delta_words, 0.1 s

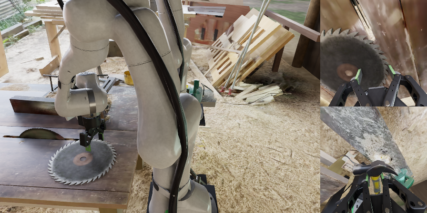R -43 656 1507, 16 98 -12, 63 -1 78, 39. L -292 709 842, -3 100 -5, 40 6 91, 88. Camera 823, 0 51 86, 100 0 0

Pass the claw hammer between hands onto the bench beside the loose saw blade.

R left 14 up 24 away 2 tipnear 2 cw 2 tipright 2 close 39 L left 8 up 2 near 22 tipaway 0
